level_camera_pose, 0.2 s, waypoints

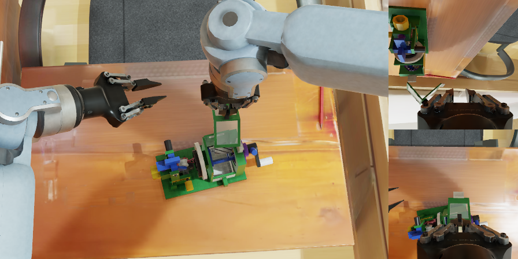R 57 910 327, 0 100 1, 100 0 6, 8. L -63 907 366, 74 57 37, -38 -10 92, 24. Camera 1099, 0 95 31, 100 0 0
R514728332500600501600500506008 L484727341574557537462490592024

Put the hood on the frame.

R513728326500600500600500507000 L484727342574557537462490592024
